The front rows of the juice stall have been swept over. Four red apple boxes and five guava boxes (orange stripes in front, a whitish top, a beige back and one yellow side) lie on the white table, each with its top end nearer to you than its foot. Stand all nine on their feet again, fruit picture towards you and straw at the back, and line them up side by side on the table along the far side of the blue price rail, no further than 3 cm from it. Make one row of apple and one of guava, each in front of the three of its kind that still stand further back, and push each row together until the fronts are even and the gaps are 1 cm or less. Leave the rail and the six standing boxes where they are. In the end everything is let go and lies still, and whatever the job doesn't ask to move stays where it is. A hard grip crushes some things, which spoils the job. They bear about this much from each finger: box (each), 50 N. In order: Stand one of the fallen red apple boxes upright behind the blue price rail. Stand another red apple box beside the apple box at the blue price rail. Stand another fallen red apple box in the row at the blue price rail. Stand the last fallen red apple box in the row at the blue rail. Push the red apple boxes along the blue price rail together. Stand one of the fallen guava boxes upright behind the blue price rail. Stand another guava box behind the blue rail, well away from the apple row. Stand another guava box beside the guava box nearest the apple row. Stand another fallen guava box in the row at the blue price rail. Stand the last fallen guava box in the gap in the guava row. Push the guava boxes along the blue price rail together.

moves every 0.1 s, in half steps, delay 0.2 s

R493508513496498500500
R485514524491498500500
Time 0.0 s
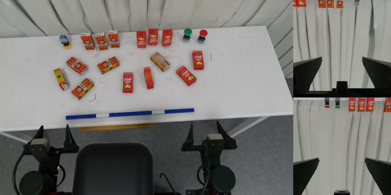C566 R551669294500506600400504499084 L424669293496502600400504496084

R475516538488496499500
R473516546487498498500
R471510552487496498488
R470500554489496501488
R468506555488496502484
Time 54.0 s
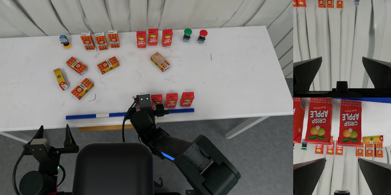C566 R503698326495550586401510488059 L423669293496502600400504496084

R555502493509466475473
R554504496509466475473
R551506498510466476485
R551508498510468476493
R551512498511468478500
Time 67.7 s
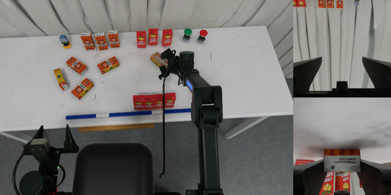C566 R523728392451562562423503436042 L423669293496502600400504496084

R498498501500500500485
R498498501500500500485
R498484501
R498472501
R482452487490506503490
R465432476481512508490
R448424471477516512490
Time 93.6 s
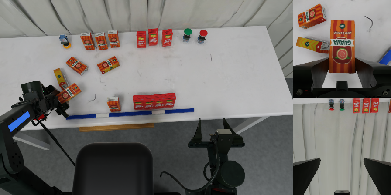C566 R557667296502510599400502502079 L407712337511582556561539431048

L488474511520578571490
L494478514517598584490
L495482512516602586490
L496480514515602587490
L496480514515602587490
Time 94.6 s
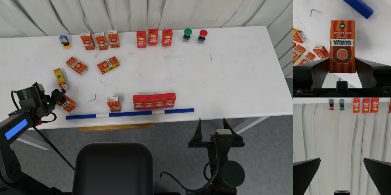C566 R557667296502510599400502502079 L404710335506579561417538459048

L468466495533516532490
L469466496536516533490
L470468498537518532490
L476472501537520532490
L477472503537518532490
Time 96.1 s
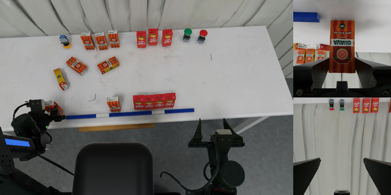C566 R557667296502510599400502502079 L395713328495553585400502493048

L499484507508502502490
L499484507508502502490
L499482507508502502490
L498482505506502503490
L498484505506502503490
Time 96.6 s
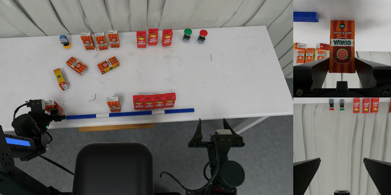C566 R557667296502510599400502502079 L395713328495552585400502493048

L498488505505502502490
L499492503
L501496502
hold
hold
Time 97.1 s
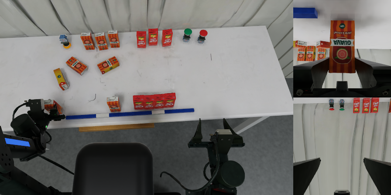C566 R557667296502510599400502502079 L395711329496550587400502494048

hold
L500502500
L499508498
L499510498
L499510498
L499506498500498500514
L499504498500498500508
L499504498
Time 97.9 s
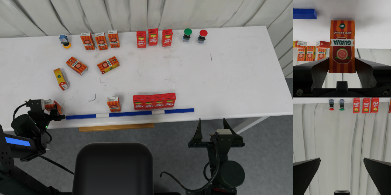C566 R557667296502510599400502502079 L394712329496549587400501494049

L500512496
L500512496
L500510496
L499490494497500499515
L500472491498500501515
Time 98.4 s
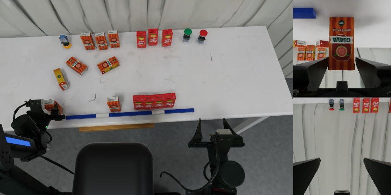C566 R557667296502510599400502502079 L394712329495548588400501494056

L500438487500500500509
L500418482
L506440508
L513472534496500500500
L517496552489488501500
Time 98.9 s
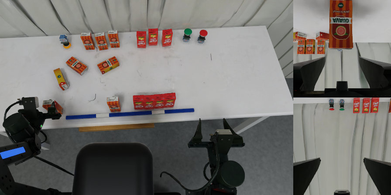C566 R557667296502510599400502502079 L394700327495548588400500494070

L511504560486476503500
L508512562484468504508
L504516559483466502508
L505516556487466500509
L506516554487466498505
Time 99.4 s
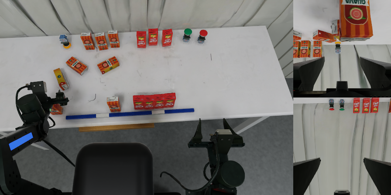C566 R557667296502510599400502502079 L399699340484556581402497483075

L507518555487464498500
L507518555488464495500
L509520554490464494500
L508522553492462493500
L508522553492462493500
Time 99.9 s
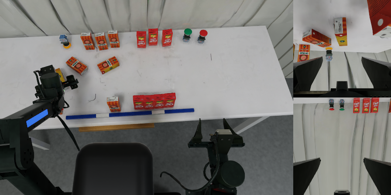C566 R557667296502510599400502502079 L402704355466564569409495459081

L508524550494462492500
L508524550496462493500
L508526550496462493500
L509526547497464495500
L508528545499464494500
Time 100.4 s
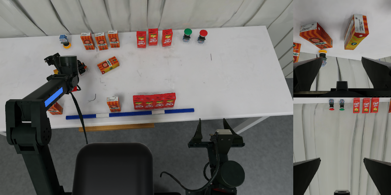C566 R557667296502510599400502502079 L406709370453569555423498436081

L509530543498470496500
L508528536499476498500
L503522523497482499500
L502518517498488501500
L500516516499494503500
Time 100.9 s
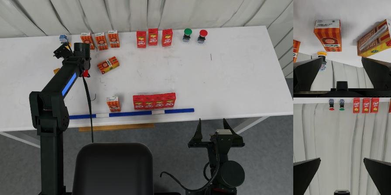C566 R557667296502510599400502502079 L410715382446571544438501422081

L501516515
L502514512
L500510509
L499510507
L498512508
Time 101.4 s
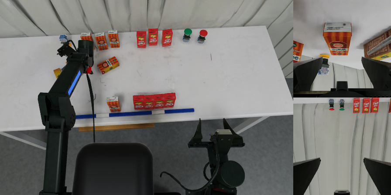C566 R557667296502510599400502502079 L411718387445572543440502420081

L499512507
L497512504
L497506499
L496504497
L495502498
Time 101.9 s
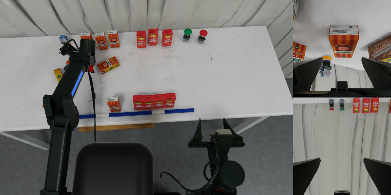C566 R557667296502510599400502502079 L412720389445572543440502420081

L494502497
L494504497
L494504497
L495502498
hold
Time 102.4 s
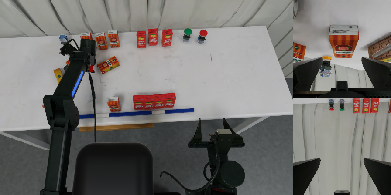C566 R557667296502510599400502502079 L412720389444571543440501420081

hold
hold
hold
L500514500
L498530501
L498538501
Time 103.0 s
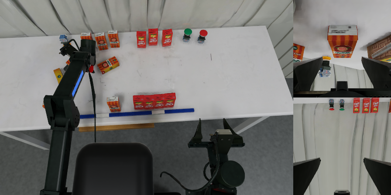C566 R557667296502510599400502502079 L411720389444571542441500420081

L499538498
L497528499
L498520501
L498514501
L498512501
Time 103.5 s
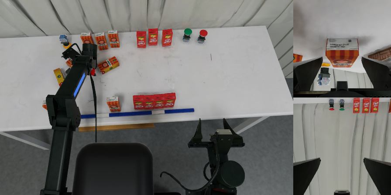C566 R557667296502510599400502502079 L411727389443571542441500419081

L500508500498500501460
L500504500500500500460
L497500499500500500463
L500498500500500500482
L500498500500500500484
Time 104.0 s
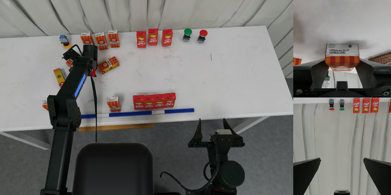C566 R557667296502510599400502502079 L411729389443571542441500419048

L500498500499500498484
L500498500500500500484
L501484502
L499472503
L507450483497514504490
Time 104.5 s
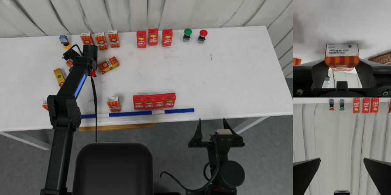C566 R557667296502510599400502502079 L411729388443571541441499419048

L514428467498528508490
L521414471503540510490
L525420475504544512490
L528436472499546512490
L527446470498546513490
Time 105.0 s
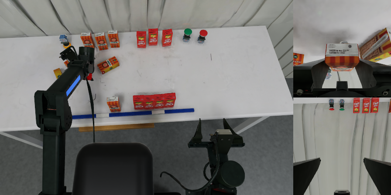C566 R557667296502510599400502502079 L413719380448571546429493430047

L527448470498546513490
L528448472498546513490
L531454470498546513490
L533458469497548511490
L533462469497548511490
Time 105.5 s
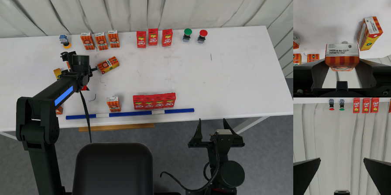C566 R557667296502510599400502502079 L418709369459571557411482459047

L533464469499546512490
L531470470499544512490
L532474471499542512490
L526478489491560539490
L516480505483580566490
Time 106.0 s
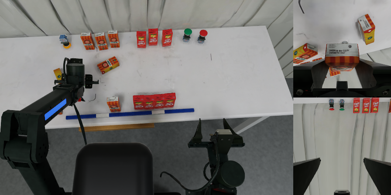C566 R557667296502510599400502502079 L423705358474573564404472493047

L510482510478592582490
L509484509477594585490
L509484509475596586490
L509484509476596587490
L509484509476596587490
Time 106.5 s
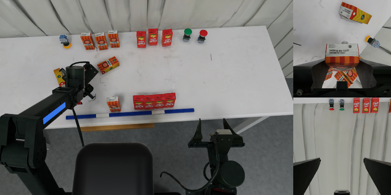C566 R557667296502510599400502502079 L425704356477573565445435553047

L509486509476596587490
L507486510476596587490
L506486508476596587490
L515484494485574560490
L524484478493552533490
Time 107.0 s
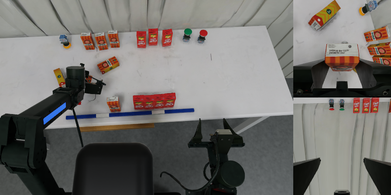C566 R557667296502510599400502502079 L426704356476572565540446574047

L534482471498542517490
L541486467498542513490
L543490466497542515490
L542494464498540517490
L542498464500540516490
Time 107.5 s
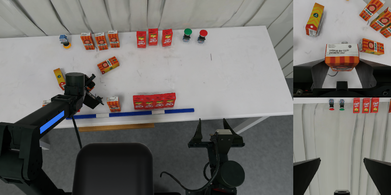C566 R557667296502510599400502502079 L430704349483573566577468555048

L542500464500540518490
L543502466501538520490
L546506467501538520490
L544512468504536520490
L539514470504534520490
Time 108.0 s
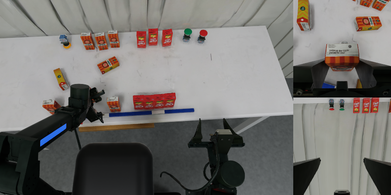C566 R557667296502510599400502502079 L438707338491574566593483532048

L527506483506524515490
L521502493509518513490
L518506495508516511490
L519510492507516512490
L512504498504512507490
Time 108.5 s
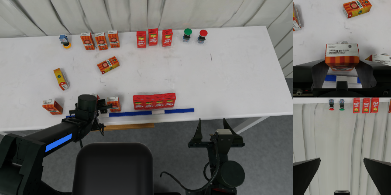C566 R557667296502510599400502502079 L444711332494573568599496513048

L508502502504506503490
L506506506
L506510503
L505510502
L504508503
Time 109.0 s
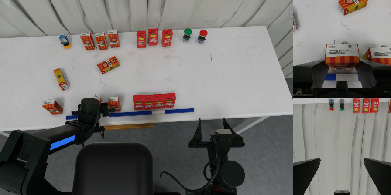C566 R557667296502510599400502502079 L445714331495572569600500507048

L505508504
L505502504
L504498503
L504494503
L504494503
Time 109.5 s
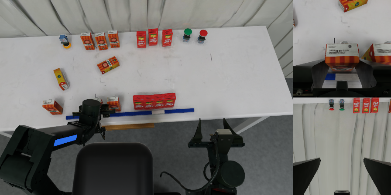C566 R557667296502510599400502502079 L445717331495572569600500507048

L504494503
L504494503
L504496503
L505496502
L504496500
L504498500
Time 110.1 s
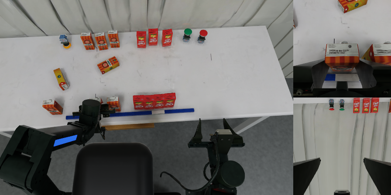C566 R557667296502510599400502502079 L445717331495572570600500507048

hold
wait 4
L500504500
L500510500
L500512500
L499512498
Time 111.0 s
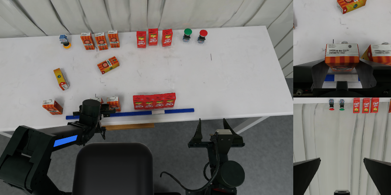C566 R557667296502510599400502502079 L446717331496571570600500506048

L499506498500500500514
L499504498500500500508
L498504496500500500505
L496508493
L497508495
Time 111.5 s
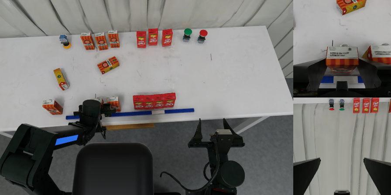C566 R557667296502510599400502502079 L446717332496570571600499506056

L498506496
L499492494
L499478494
L500452491
L502436490
